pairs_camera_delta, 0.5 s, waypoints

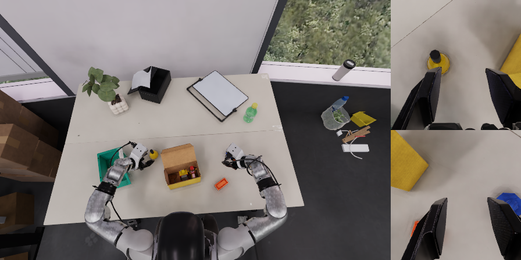R 144 136 926, -56 2 83, 63 -64 44, 42. L -216 131 924, 46 -6 89, 75 56 -35, 47. Camera 1002, 0 -43 -90

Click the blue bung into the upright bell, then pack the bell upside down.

R: position x=+49 y=-11 z=+53 rotation rx=-3.3 ry=+18.3 rz=+14.7 grip=-1 | L: position x=-20 y=-2 z=+37 rotation rx=+16.2 ry=-1.4 rz=-17.6 grip=+1
